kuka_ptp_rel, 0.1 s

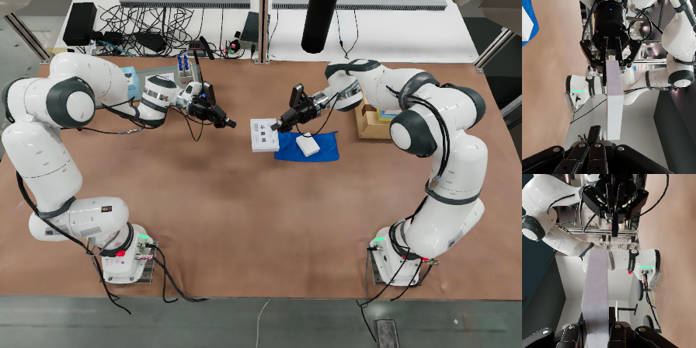R joints 35 29 -12 -113 88 80 -56, 366 -38 279, -56 83 1, 3 4 -100, 25. L joints 9 28 -28 -120 -73 95 54, 395 118 263, -46 -89 0, 0 0 100, 0. Camera -204 25 1159, 40 -2 -91, 1 -100 2

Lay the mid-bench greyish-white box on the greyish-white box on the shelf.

R: PTP_REL {A1 0.04, A2 -0.07, A3 -0.01, A4 -0.08, A5 0.10, A6 0.12, A7 0.05}
R: GRIP(0.1)
L: GRIP(0.1)
